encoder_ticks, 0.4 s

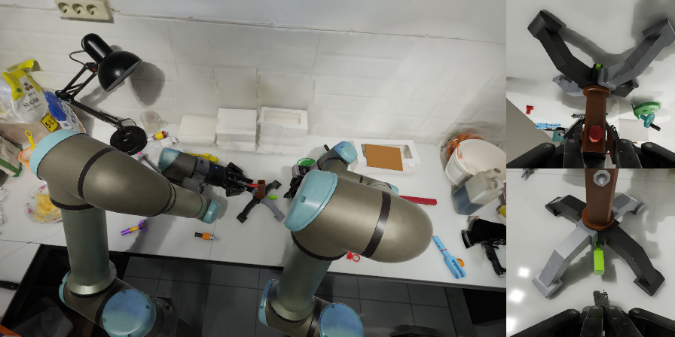R joints 71 -76 123 -124 -63 63, 468 -158 44, -5 50 -87, 100 10 0, 1. L joints 67 -64 130 -194 -141 41, 453 -9 130, 6 -87 -50, 99 11 -7, 29. Camera -96 -38 1053, 56 2 -83, 6 -100 2
2857,1182,3448,643,1326,2762,1,2810,1316,3527,-162,441,2510,29

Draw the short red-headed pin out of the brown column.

2857,1182,3448,643,1326,2762,0,2803,1324,3525,-174,445,2501,29
